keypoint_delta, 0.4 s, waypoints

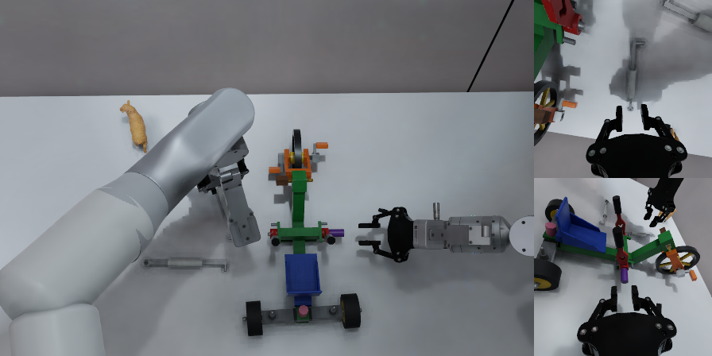R 171 982 376, -89 42 16, -2 -40 92, 21. L -78 982 470, -4 99 16, -93 2 -38, 27. Camera 1052, 0 90 44, 100 0 0

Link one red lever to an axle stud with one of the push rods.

R499500500501502496501498504 L495550508492498503502500501
